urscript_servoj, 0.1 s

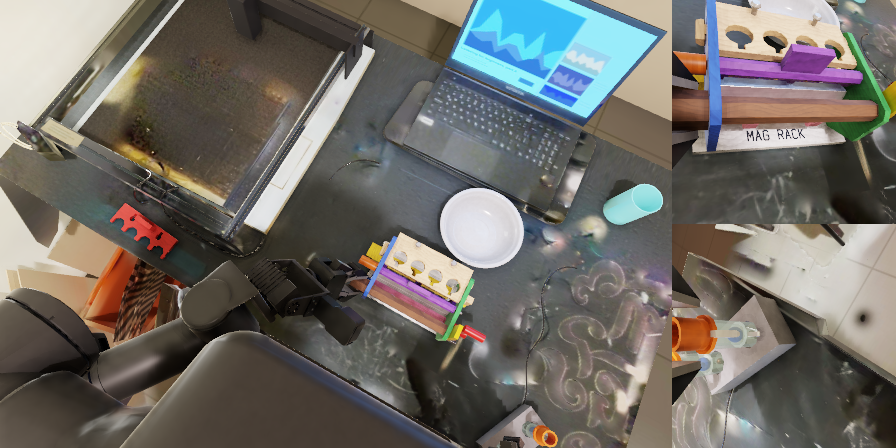R joints 36 -69 41 -138 99 45 83, 147 -349 111, 26 -43 -86, 85 52 0, 41. L joints 25 22 -30 -124 -61 19 -47, 284 40 93, 45 -47 -76, -86 0 -51, 31. Camera 166 16 899, 24 13 -96, 49 -87 0
servoj([0.6311, -1.2007, 0.7212, -2.4026, 1.7250, 0.7838, 1.4572]) # right
rq_move(156) # right
servoj([0.4383, 0.3801, -0.5231, -2.1696, -1.0694, 0.3358, -0.8274]) # left
rq_move(182) # left

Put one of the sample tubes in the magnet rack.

servoj([0.6246, -1.1938, 0.7204, -2.3861, 1.7107, 0.7791, 1.4400]) # right
rq_move(154) # right
rq_move(255) # left
